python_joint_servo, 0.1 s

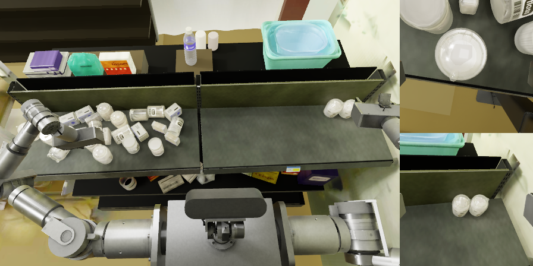R joints 98 52 -60 -119 99 65 60, 396 -521 404, 80 -28 -53, -22 -96 17, 80. L joints 1 29 -31 -109 92 -110 124, 371 496 175, 23 2 -97, 19 -98 2, 80. Camera -47 39 1086, 45 1 -89, -2 -100 -2
right.servo_j([1.714, 0.900, -1.042, -2.069, 1.728, 1.127, 1.050])
right.gripper.move(0.080)
left.servo_j([0.026, 0.499, -0.540, -1.903, 1.608, -1.917, 2.163])
left.gripper.move(0.080)

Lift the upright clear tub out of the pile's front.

right.servo_j([1.265, 1.151, -1.025, -2.046, 1.400, 1.046, 1.640])
left.servo_j([0.065, 0.513, -0.544, -1.878, 1.631, -1.927, 2.204])
